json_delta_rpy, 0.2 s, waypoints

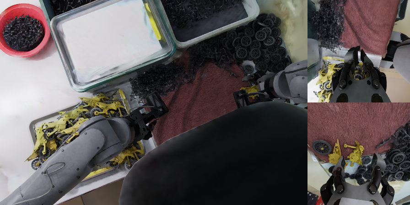R 239 -355 29, 18 16 -97, 98 -5 17, 79. L 258 9 96, 4 -55 -83, -98 -18 7, 1. Camera 194 29 944, 14 -6 -99, -37 -93 0

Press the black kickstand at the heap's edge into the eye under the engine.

{"right": {"position": {"x": -2.9, "y": 0.2, "z": -4.9}, "rotation": {"roll": 0.0, "pitch": 0.2, "yaw": 0.2}}, "left": {"position": {"x": -0.1, "y": 0.1, "z": 0.1}, "rotation": {"roll": 0.1, "pitch": -0.1, "yaw": 0.1}, "grip": 0.00}}
